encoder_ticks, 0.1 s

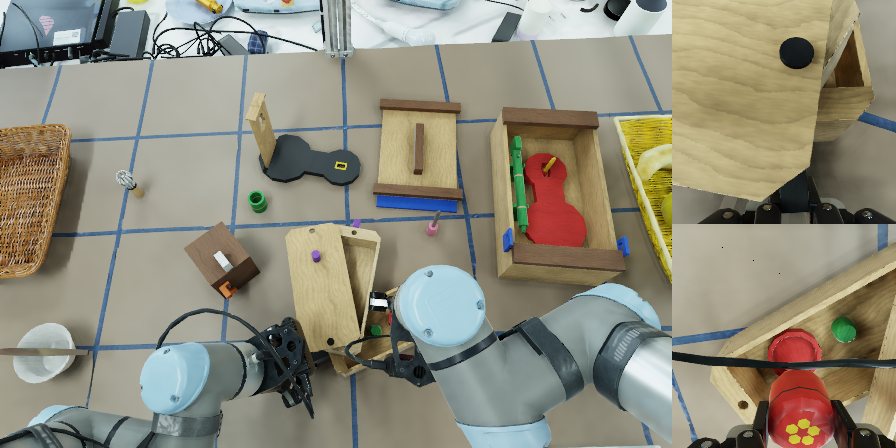R joints 116 -92 134 -144 -98 -148, 341 -98 111, 22 -3 -97, 14 99 0, 45. L joints -101 -98 -157 -1 67 57, 271 79 21, 15 -43 -89, -95 -33 0, 18. Camera 174 -3 817, 41 3 -91, -3 -100 -4
3363,999,3574,411,938,369,45,901,935,267,2037,2806,2699,18

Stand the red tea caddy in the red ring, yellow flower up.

3366,1011,3583,386,933,375,5,901,935,267,2037,2806,2699,0
